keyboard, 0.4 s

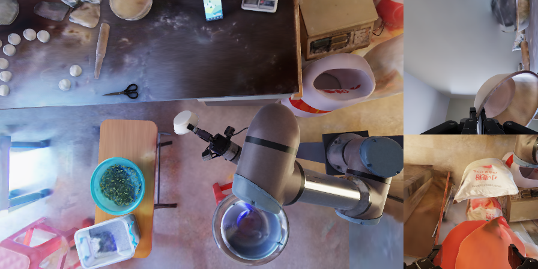R 1057 403 269, -5 88 47, -100 -1 -8, 87. L -156 946 66, -80 -34 49, -32 94 12, 6. Camera 1092, -11 99 4, 99 11 0

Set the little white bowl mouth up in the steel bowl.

L> d35 r22 s58 k13 q6 l5 x6
